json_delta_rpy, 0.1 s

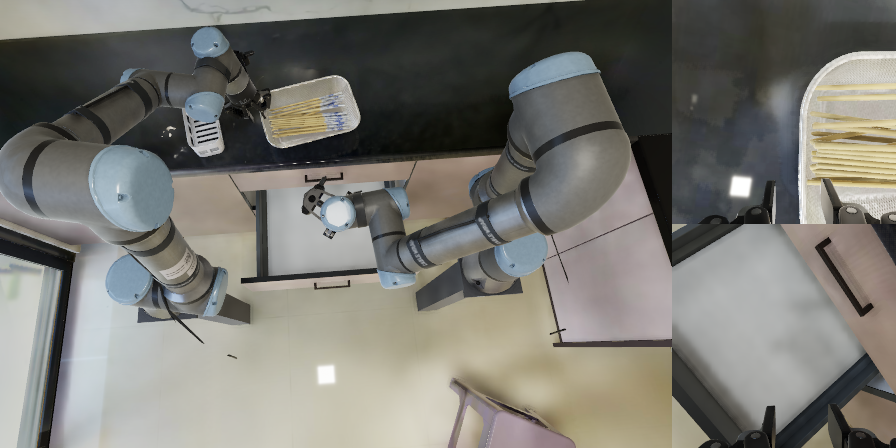R 181 -45 17, 31 -5 -95, 77 -57 28, 40. L 480 176 101, 3 -15 -99, 19 -97 15, 35. Camera -187 -16 1095, 30 -1 -95, -8 -100 -1

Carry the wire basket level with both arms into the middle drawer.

{"right": {"position": {"x": 22.1, "y": -4.8, "z": 14.3}, "rotation": {"roll": 1.1, "pitch": 1.5, "yaw": -3.0}, "grip": 0.46}}
